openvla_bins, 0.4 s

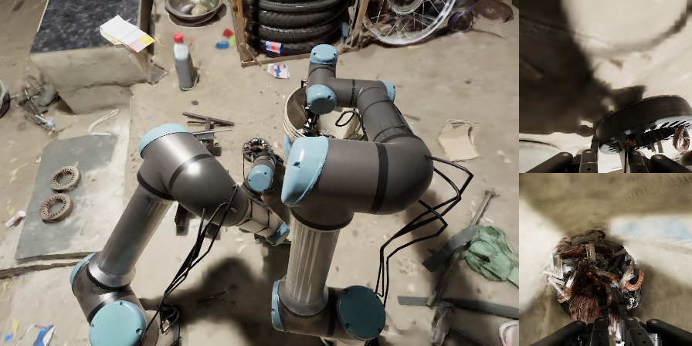R 183 -152 1108, 1 56 83, -44 75 -49, 14. L 33 -85 1239, 10 -35 93, -93 -36 -4, 27. Camera 1004, -2 -56 -83

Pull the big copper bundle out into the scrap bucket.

127 127 127 128 128 128 1 128 128 128 128 128 128 0
